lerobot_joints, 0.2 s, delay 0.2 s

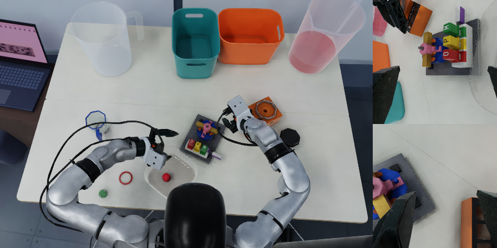R joints -84 -58 70 18 78 41 7, 420 -125 110, 62 36 -70, 59 -80 10, 56. L joints -76 85 -79 -14 -22 -25 -23, 281 68 156, 29 -80 -53, -64 25 -73, 80. Camera -16 21 990, 41 1 -91, 5 -100 1
{"right_j1.pos": -83.8, "right_j2.pos": -58.0, "right_j3.pos": 69.9, "right_j4.pos": 18.4, "right_j5.pos": 77.5, "right_j6.pos": 41.2, "right_j7.pos": 7.4, "right_grip.pos": 68, "left_j1.pos": -75.7, "left_j2.pos": 85.4, "left_j3.pos": -78.9, "left_j4.pos": -13.6, "left_j5.pos": -22.2, "left_j6.pos": -24.9, "left_j7.pos": -23.1, "left_grip.pos": 97}

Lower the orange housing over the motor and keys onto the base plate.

{"right_j1.pos": -74.1, "right_j2.pos": -63.7, "right_j3.pos": 62.2, "right_j4.pos": 13.0, "right_j5.pos": 88.8, "right_j6.pos": 33.4, "right_j7.pos": -13.0, "right_grip.pos": 87, "left_j1.pos": -75.7, "left_j2.pos": 85.4, "left_j3.pos": -78.9, "left_j4.pos": -13.6, "left_j5.pos": -22.2, "left_j6.pos": -24.9, "left_j7.pos": -23.1, "left_grip.pos": 99}
